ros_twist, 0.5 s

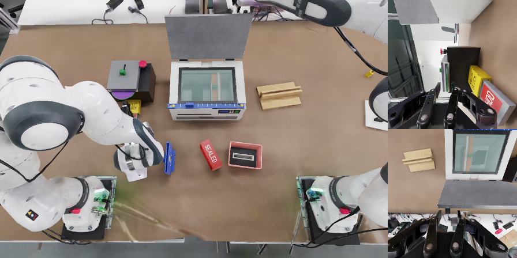R 662 -149 374, 26 1 -97, -1 100 1, 44. L 388 368 113, 97 24 0, 0 0 -100, 31. Camera -14 35 938, 32 2 -95, 0 -100 -2

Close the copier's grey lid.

right_twist: {linear: {x: 0.000, y: 0.002, z: -0.018}, angular: {x: 0.00, y: 0.00, z: 0.00}}
right_gripper: {position: 0.045}
left_twist: {linear: {x: 0.000, y: 0.000, z: 0.000}, angular: {x: 0.00, y: 0.00, z: 0.00}}
left_gripper: {position: 0.030}
